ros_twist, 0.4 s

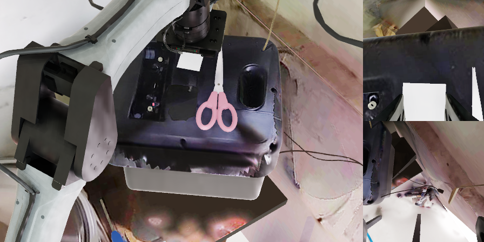R 270 -272 392, 50 0 -87, -1 -100 -1, 98. L 464 -18 215, 36 -7 -93, -20 -98 0, 39. Camera -117 17 822, 58 -2 -82, -2 -100 1

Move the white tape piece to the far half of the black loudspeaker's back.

right_twist: {linear: {x: 0.000, y: 0.000, z: 0.000}, angular: {x: 0.00, y: 0.00, z: 0.00}}
right_gripper: {position: 0.098}
left_twist: {linear: {x: 0.003, y: -0.002, z: 0.003}, angular: {x: -0.01, y: -0.02, z: 0.00}}
left_gripper: {position: 0.054}
